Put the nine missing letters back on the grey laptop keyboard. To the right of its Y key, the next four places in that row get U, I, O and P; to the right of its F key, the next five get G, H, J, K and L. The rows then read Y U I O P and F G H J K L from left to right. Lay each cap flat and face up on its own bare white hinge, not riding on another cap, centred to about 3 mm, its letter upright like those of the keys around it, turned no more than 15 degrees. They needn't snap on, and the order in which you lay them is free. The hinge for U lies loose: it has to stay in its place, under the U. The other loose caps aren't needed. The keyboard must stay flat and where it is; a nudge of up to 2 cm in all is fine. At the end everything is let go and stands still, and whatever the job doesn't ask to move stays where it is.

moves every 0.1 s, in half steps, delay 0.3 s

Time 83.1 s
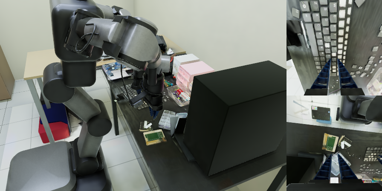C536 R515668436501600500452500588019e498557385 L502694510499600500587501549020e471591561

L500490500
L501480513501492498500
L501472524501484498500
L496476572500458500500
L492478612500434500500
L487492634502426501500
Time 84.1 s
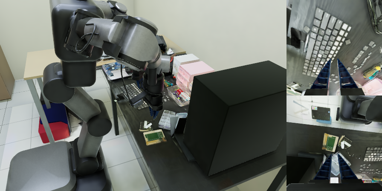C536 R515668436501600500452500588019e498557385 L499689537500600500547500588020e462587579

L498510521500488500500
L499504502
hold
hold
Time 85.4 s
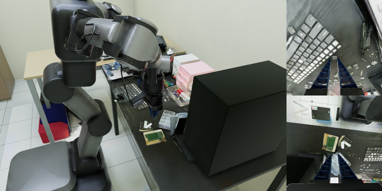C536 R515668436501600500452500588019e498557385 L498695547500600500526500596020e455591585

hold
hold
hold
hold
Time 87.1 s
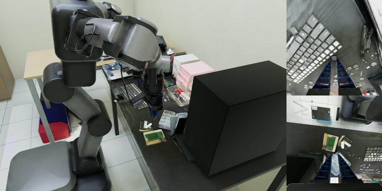C536 R515668436501600500452500588019e498557385 L497693546499600500521500598014e456591583

L517490388499434497500
L513502408501446498500
L509508428500458500500
L504512465500476500500
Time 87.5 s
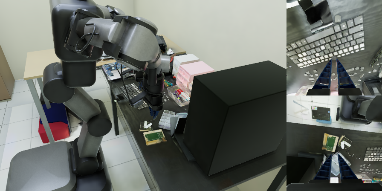C536 R515668436501600500452500588019e498557385 L499690524500600500470500595014e462595574

L502510486500492500500
L502506501e510486496
Le512482498
L505496504
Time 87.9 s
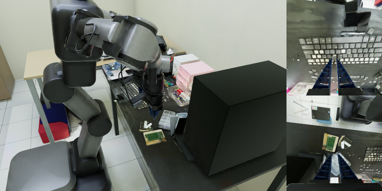C536 R515668436501600500452500588019e498557385 L500692515500600500452500588014e466599565

L505496504
L504498502
L504498502
hold
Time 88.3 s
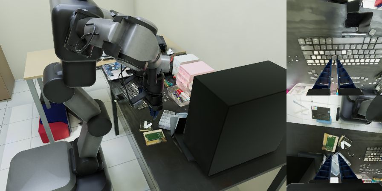C536 R515668436501600500452500588019e498557385 L500692514500600500452500588014e467598564

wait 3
L501504503
L500508504
L498510504
L499512502
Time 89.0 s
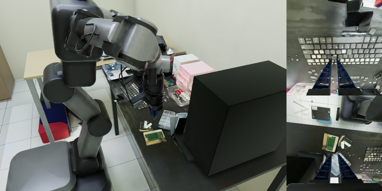C536 R515668436501600500452500588019e498557385 L501692515500600500452500587014e467598564

L499508502e507490499
L498506499e509486499
hold
hold
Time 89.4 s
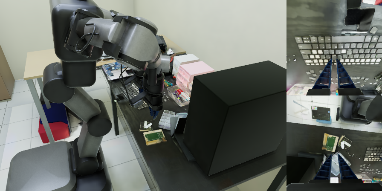C536 R515668436501600500452500588019e498557385 L500694515500600500451500587014e467597564

hold
hold
L501500498500500500507
L500500500500500500507
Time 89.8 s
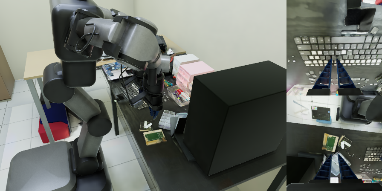C536 R515668436501600500452500588019e498557385 L501694516500600500452500588014e468596564

hold
hold
hold
hold
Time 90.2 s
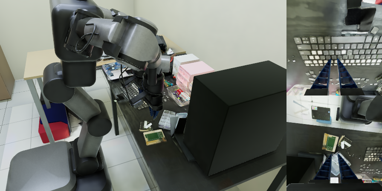C536 R515668436501600500452500588019e498557385 L501694516500600500452500587020e468596564

L498494499
L500490500
L491482505500504500500
L481474509500506500500
L442476525500520500500
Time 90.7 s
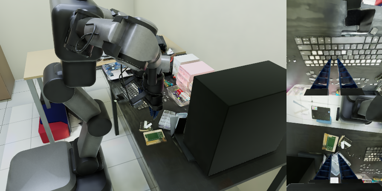C536 R515668436501600500452500588019e498557385 L500693515500600500452500588020e467595565

L408482539500534500500
L389496549500538500500e464476570
L387504546500538500500e461480562
L408512538502530501500
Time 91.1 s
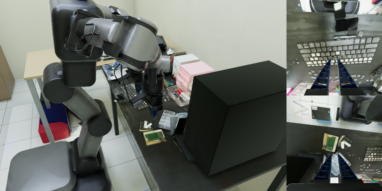C536 R515668436501600500452500588019e498557385 L490688520500600500465500594020e464592572

L428518526499522502500
L457516515499514502500
L479512509
L497506501
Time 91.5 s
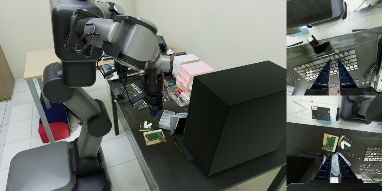C536 R515668436501600500452500588019e498557385 L471690527501600499487501599020e458590582

L497502501
hold
hold
L498512499
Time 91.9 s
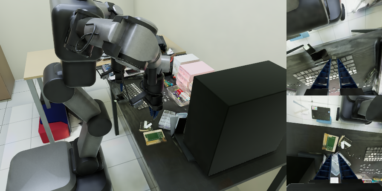C536 R515668436501600500452500588019e498557385 L469692528500600500489500599020e456591584

L498522499500504500500
L498520499
L500514500
L500510500e487520501
L498508499e484520502
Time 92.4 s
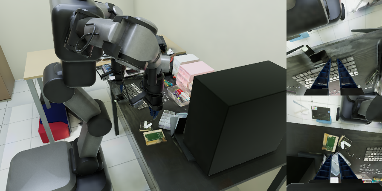C536 R515668436501600500452500588019e498557385 L468694528500600500490500600020e456592584

L498506499
hold
hold
hold
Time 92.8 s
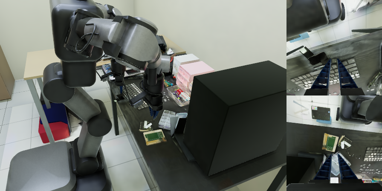C536 R515668436501600500452500588019e498557385 L468696528500600500491500600020e454594583

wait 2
L502502501500500500492
L502504501500500500492
L502502501500498500495
L500500500
hold
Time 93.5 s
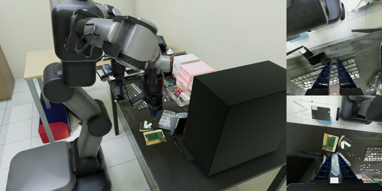C536 R515668436501600500452500588019e498557385 L468696529500600500491500600014e454594584

hold
L500494500
L500488500
L510478496500496500500
L524470490501490498500
L568470472501468498500
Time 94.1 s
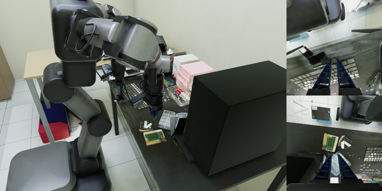C536 R515668436501600500452500588019e498557385 L468695528499600500490500599014e455594583

L604474454500448500500
L607490456499452497500
L582506465499464497500
L543514481500478500500
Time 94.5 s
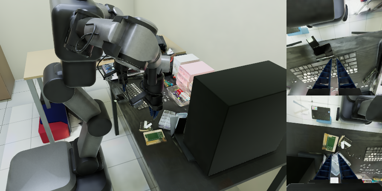C536 R515668436501600500452500588019e498557385 L480690524499600500467499594014e458594579

L519510491500492500500
L505506498e509490493
Le510488498
hold
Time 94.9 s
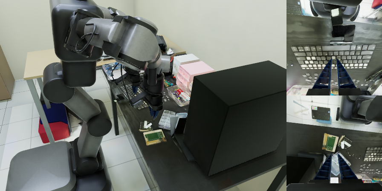C536 R515668436501600500452500588019e498557385 L491692519500600500452500587014e463596572

hold
hold
L500504500
L500510500
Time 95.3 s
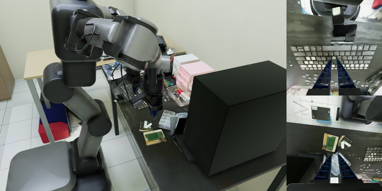C536 R515668436501600500452500588019e498557385 L491692519500600500452500587014e464595571

L500512500
L500512500
L500508500
L497504501
Le505492498
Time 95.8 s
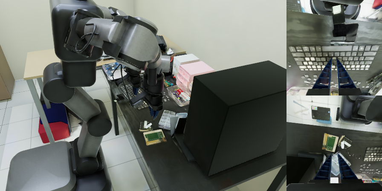C536 R515668436501600500452500588019e498557385 L491694519500600500451500587014e464595571

Le505492498
hold
hold
hold
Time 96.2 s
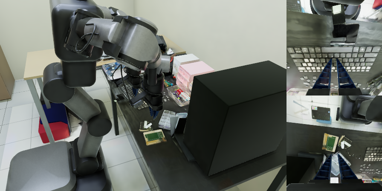C536 R515668436501600500452500588019e498557385 L491695519500600500451500587014e465595570

hold
L500500500500500500507
L500500500500500500507
hold
hold
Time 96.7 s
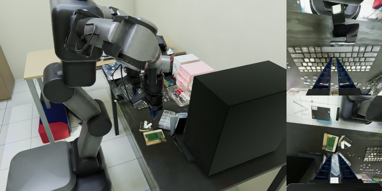C536 R515668436501600500452500588019e498557385 L491694519500600500452500587016e465595570

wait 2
L500496500
L500490500
L500478504
L500470506
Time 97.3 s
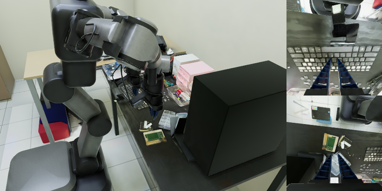C536 R515668436501600500452500588019e498557385 L491694519500600500452500587020e465594571

L493448527
L484430548
L487436553
L487452542
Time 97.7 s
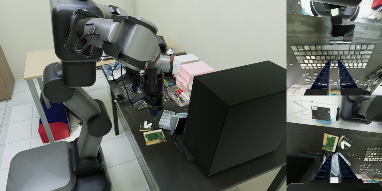C536 R515668436501600500452500588019e498557385 L489688521499600499452500588020e464590575

L492472525e493462521
L496486514e502470510
L500496506
hold
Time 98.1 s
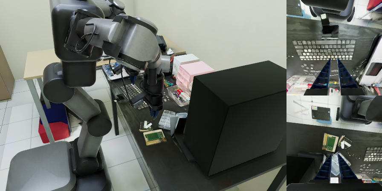C536 R515668436501600500452500588019e498557385 L486678530500600499451500587020e461583583

hold
hold
L506508496500500500488
L512516492500500500488
